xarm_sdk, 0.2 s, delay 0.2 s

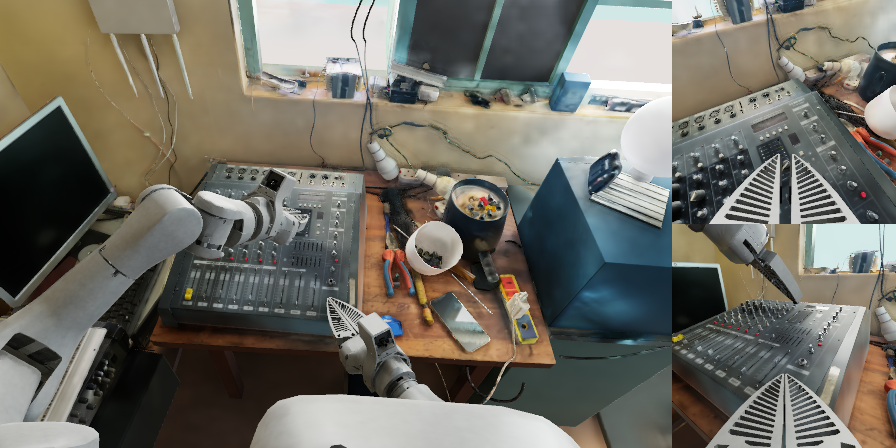R 458 43 117, 80 51 -30, 54 -84 0, 0. L 626 126 199, 68 -29 -68, -46 -88 -8, 10. Camera 1 36 888, 66 1 -75, 5 -100 3
right.set_servo_cartesian([458.1, 43.2, 117.5, 179.9, -72.6, 32.6])
right.set_gripper_position(0)
left.set_servo_cartesian([625.8, 126.3, 199.5, -173.5, -47.2, -32.3])
left.set_gripper_position(74)

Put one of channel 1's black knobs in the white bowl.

right.set_servo_cartesian([457.1, 43.0, 114.6, 180.5, -72.0, 32.1])
left.set_servo_cartesian([628.0, 61.3, 204.6, -169.0, -47.2, -41.0])
left.set_gripper_position(0)
